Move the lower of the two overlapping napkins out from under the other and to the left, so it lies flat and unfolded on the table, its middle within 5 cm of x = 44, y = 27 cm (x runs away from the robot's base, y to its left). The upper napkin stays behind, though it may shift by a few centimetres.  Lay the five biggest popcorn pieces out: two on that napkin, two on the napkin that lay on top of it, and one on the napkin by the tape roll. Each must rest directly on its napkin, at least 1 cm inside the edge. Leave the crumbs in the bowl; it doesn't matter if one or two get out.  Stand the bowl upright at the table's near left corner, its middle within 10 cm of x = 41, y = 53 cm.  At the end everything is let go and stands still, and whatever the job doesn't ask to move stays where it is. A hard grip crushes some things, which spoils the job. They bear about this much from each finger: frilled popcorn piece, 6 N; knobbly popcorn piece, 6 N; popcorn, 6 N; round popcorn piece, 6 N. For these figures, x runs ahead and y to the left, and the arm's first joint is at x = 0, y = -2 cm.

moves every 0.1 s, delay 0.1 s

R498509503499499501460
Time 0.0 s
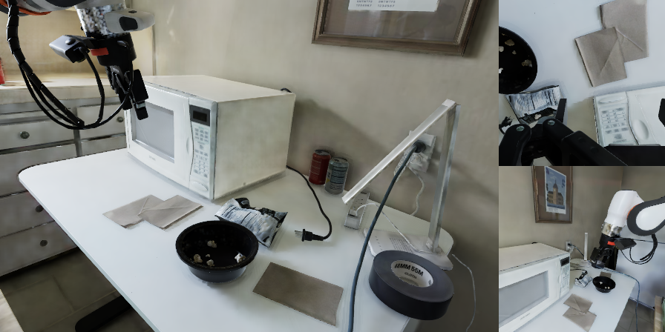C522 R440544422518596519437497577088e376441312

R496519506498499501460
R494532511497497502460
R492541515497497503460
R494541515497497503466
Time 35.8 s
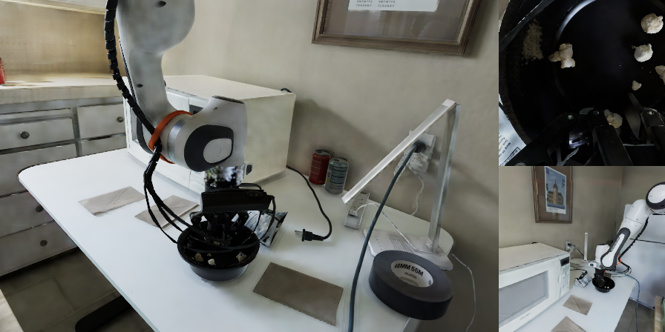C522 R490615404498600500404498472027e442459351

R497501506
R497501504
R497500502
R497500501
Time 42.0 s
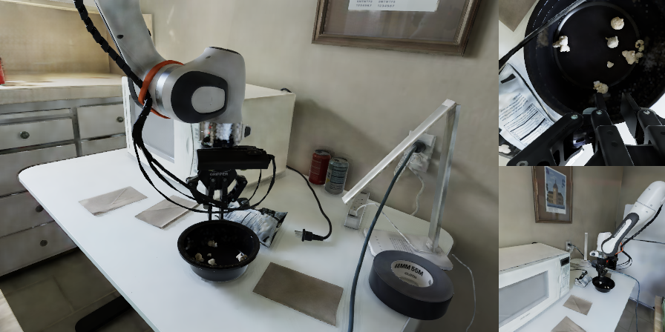C522 R488592403499600500404499472022e427447343

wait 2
R500509500500501500507
R500517500500501500507
R500529500499501500505
R500540500
R501545499
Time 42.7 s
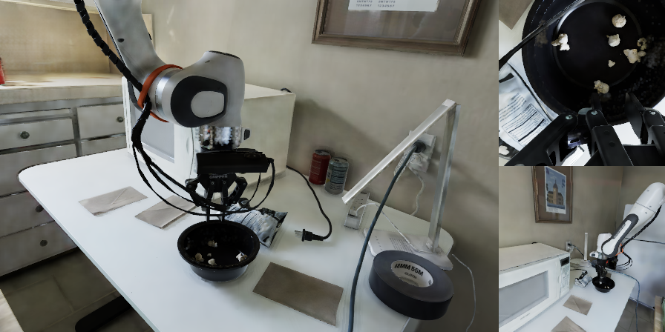C522 R488595404499600501404499472029e429449344

R501545500
R503534500
R505528501
R507523502
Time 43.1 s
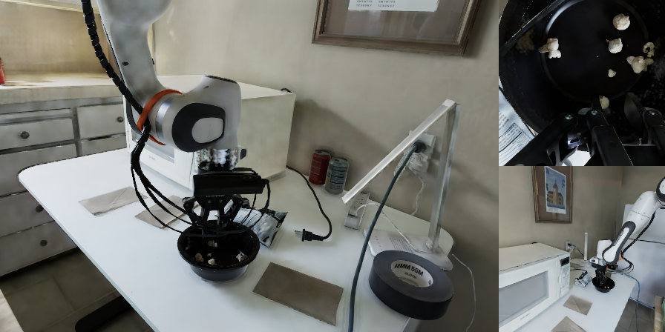C522 R487607403497600501404498472029e435453347

R507518502
R506517502
R506517502
R506517501
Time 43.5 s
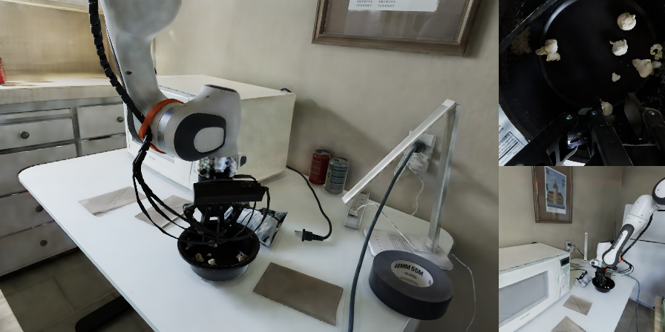C522 R487610403498600501404498472029e438455348

R506516501
R506515501
R506513501
R505511501
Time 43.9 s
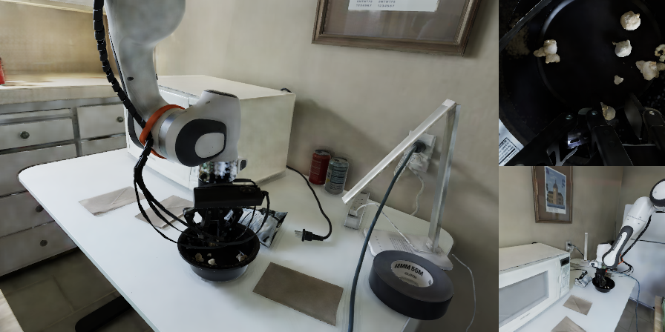C522 R487612403498600501404498472029e439457349

R504509502
R503508504
R503508505
R503508505
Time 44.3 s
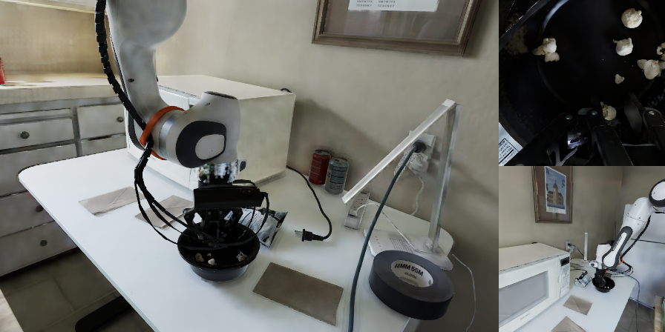C522 R487612404498600501404498472029e440457350

R503508504
R504508502
R504508501
R505508500
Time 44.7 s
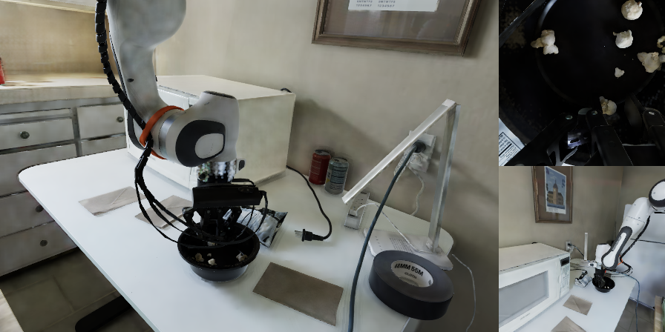C522 R486613405498600501404498472029e440457350

R505508500
R505508500
R505508499
R504507500
R503505500
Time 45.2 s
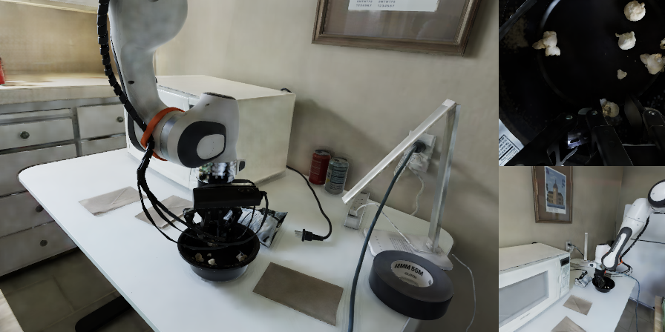C522 R487614405499600499404498473029e440458351

R502502501
hold
hold
R499498499
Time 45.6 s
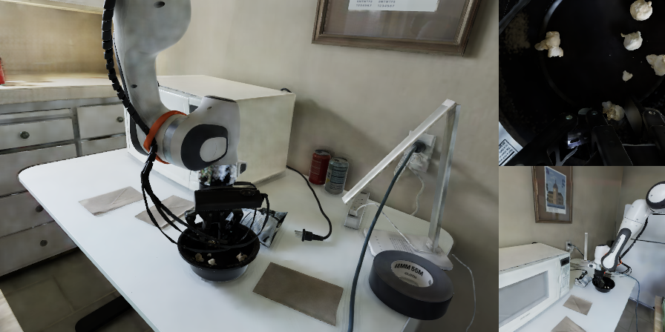C522 R488615406499600499404499473029e441459352

R499498498
R499499498
R499499498
R499499498
R499499498
R499499498
R499499498
R499499498
R499499499
R499499499
R499499499
R499499499
R499499499
R499499499500500500492
R499498499500500500492
R499498499500500500494
R499498499
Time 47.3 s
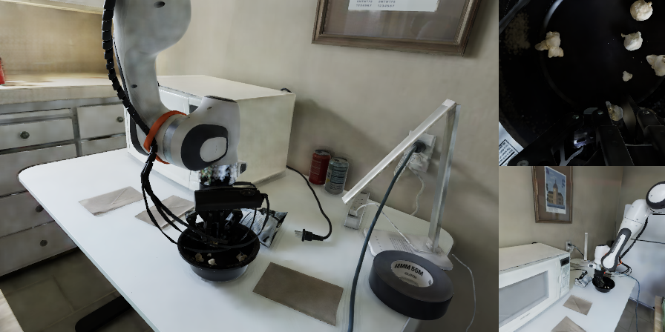C522 R488615405499600499404499473021e441459352

hold
hold
hold
hold
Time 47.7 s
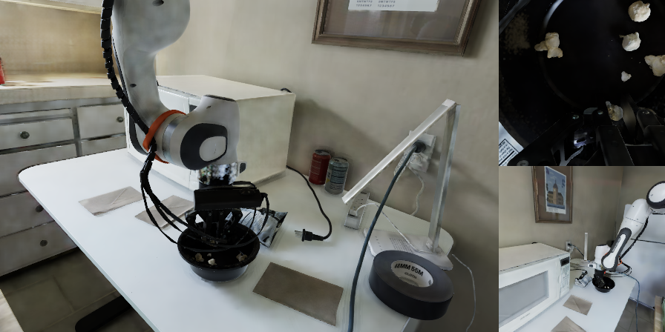C522 R487614405499600499404499473021e441459351

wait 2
R500498499
R501496498
R502489496
R502483495
R501470495
R500459496
